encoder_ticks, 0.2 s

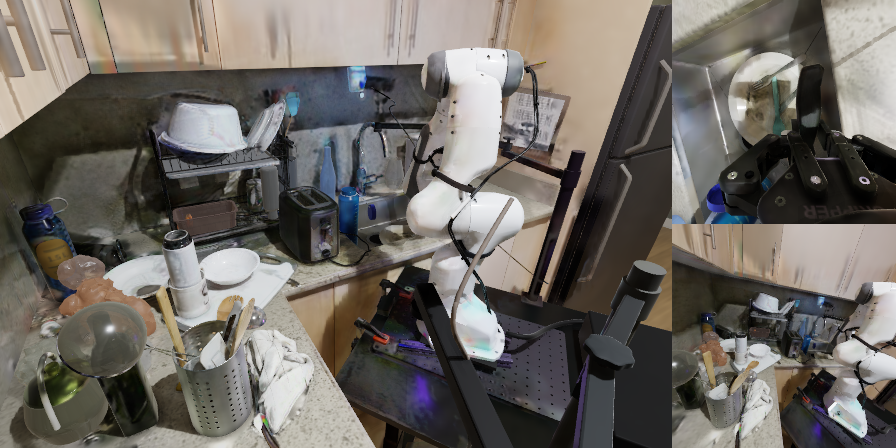R joints -68 13 -5 -149 -8 185 -105, 174 -508 202, 11 -39 -91, -62 69 -37, 28. Camera -67 775 818, 40 -79 -46, -89 -45 0
1280,2197,1995,356,1960,4153,849,28

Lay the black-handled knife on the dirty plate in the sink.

1190,2412,2097,572,1959,4101,833,0
